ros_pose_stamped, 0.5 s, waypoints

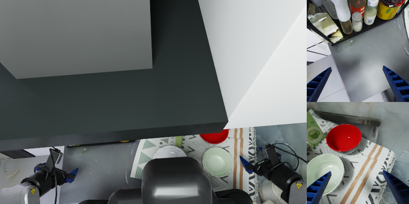R 244 -434 181, 72 27 -65, 32 -95 -4, 102. L 245 411 201, 52 -22 -82, -39 -92 0, 102. Camera -3 13 1244, 46 -1 -89, -7 -100 -2
right_pose: {position: {x: 0.2440, y: -0.4344, z: 0.1808}, orientation: {x: -0.897, y: -0.138, z: -0.412, w: 0.086}}
right_gripper: {position: 0.1022}
left_pose: {position: {x: 0.2454, y: 0.4113, z: 0.2005}, orientation: {x: 0.936, y: -0.189, z: 0.291, w: 0.059}}
left_gripper: {position: 0.1022}

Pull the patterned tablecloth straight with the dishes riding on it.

right_pose: {position: {x: 0.2674, y: -0.4939, z: 0.0472}, orientation: {x: -0.968, y: 0.079, z: -0.229, w: 0.061}}
